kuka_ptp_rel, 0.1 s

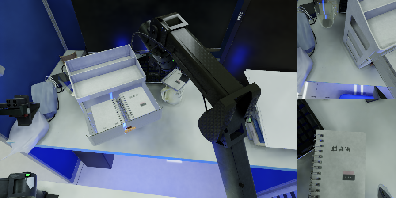R joints 35 130 141 -87 31 63, 438 -98 189, 44 -30 -85, -51 -86 4, 87. L joints -61 44 78 -94 -42 -56, 157 275 295, 72 0 -70, 8 -99 9, 88. Camera -37 -57 616, 62 7 -78, 12 -99 0

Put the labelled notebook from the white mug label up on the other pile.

R: PTP_REL {A1 -0.29, A2 -0.08, A3 -1.47, A4 1.46, A5 0.22, A6 -0.01}
R: GRIP(88.6)
L: GRIP(88.6)
